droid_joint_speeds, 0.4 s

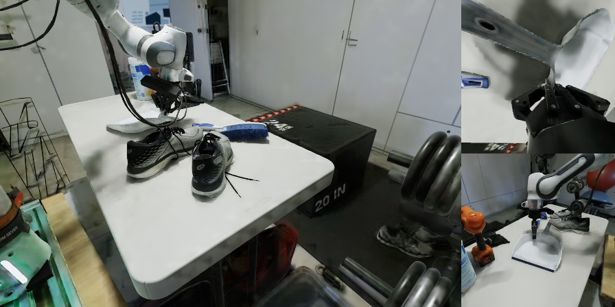R joints 12 27 9 -104 17 127 -20, 573 282 30, -15 26 -95, -47 83 30, 8. Camera 134 -600 403, 58 63 -51, 73 -69 -3

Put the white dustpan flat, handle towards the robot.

[-0.01, -0.15, -0.01, 0.06, -0.01, -0.21, 0.05, 0.99]
